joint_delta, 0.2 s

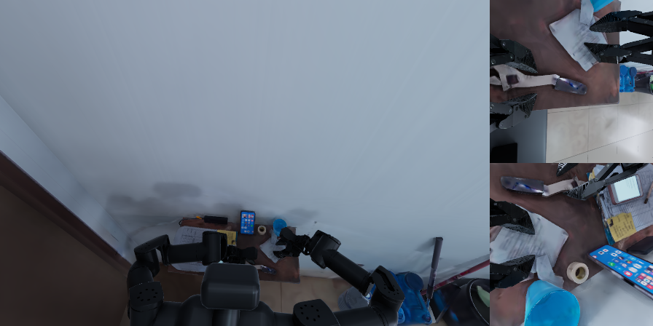R joints -57 -73 80 -116 -45 32 27, 394 -202 23, 19 52 -83, 94 -35 0, 38. L joints -50 32 -76 -123 40 66 -15, 290 -85 8, 1 -55 -84, -100 -1 0, 39. Camera -52 -37 1257, 64 3 -77, 8 -100 3

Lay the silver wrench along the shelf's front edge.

R498500498499499497502499 L500500500500500500500502
